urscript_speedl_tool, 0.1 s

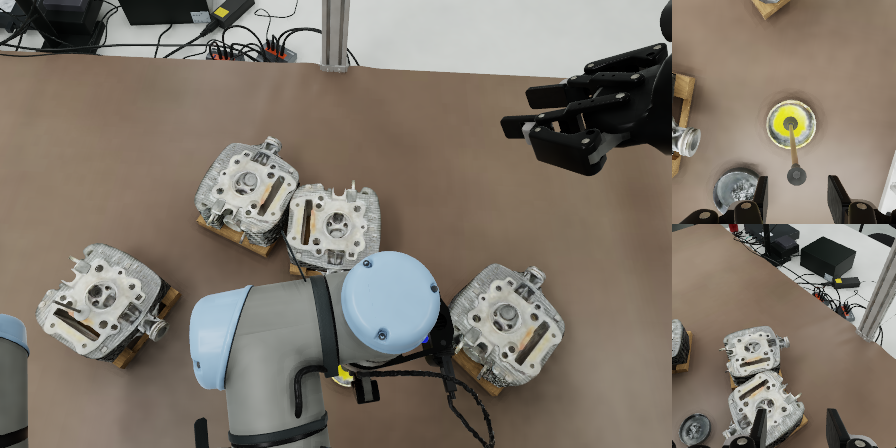R 189 326 258, -53 70 47, 66 0 75, 43. L 43 634 77, -2 100 0, 15 1 -99, 45. Camera 846, 3 92 40, 100 -3 0

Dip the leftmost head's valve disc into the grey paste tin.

speedl(in_tool([0.000, 0.000, 0.000, 0.00, 0.00, 0.00]), a=5) # right
rq_move(129) # right
speedl(in_tool([-0.111, -0.157, -0.127, 0.00, 0.33, 0.02]), a=5) # left
rq_move(126) # left
